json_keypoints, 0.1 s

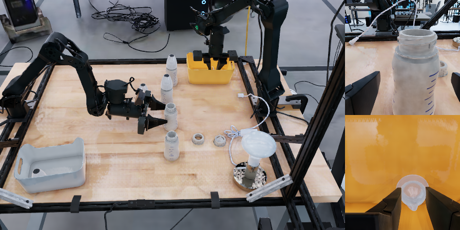R 236 -288 43, -2 0 -100, 2 -100 0, 22. L -54 -80 63, -11 -99 -10, -99 11 1, 67. Camera -873 -73 813, 74 -3 -68, -3 -100 1
{"right": {"points": [238.3, -287.7, 163.2, 235.5, -267.1, 43.2, 236.1, -309.1, 43.3]}, "left": {"points": [-41.1, 39.0, 74.8, -97.0, -75.1, 63.4, -10.9, -84.3, 62.5]}}

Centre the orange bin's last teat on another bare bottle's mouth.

{"right": {"points": [238.4, -287.6, 163.2, 235.5, -270.5, 43.2, 236.1, -305.7, 43.3]}, "left": {"points": [-43.7, 23.6, 71.2, -98.2, -90.8, 60.0, -13.7, -99.5, 59.2]}}
